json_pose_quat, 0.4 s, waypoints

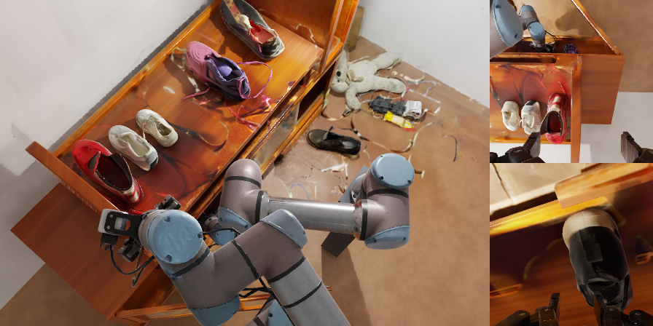R 529 64 131, 61 -17 -78, 31 95 4, 40. L 367 311 1001, 49 -1 -87, 0 100 -1, 88. Camera 45 376 1871, 25 -33 -91, -79 -61 0
{"right": {"position": [0.529, 0.064, 0.131], "rotation": [0.331, 0.152, 0.931, -0.035], "gripper": 0.040}, "left": {"position": [0.367, 0.311, 1.001], "rotation": [0.254, 0.000, 0.967, -0.006], "gripper": 0.088}}

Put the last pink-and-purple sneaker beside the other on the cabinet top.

{"right": {"position": [0.553, 0.197, 0.137], "rotation": [0.370, -0.070, 0.926, 0.011]}}
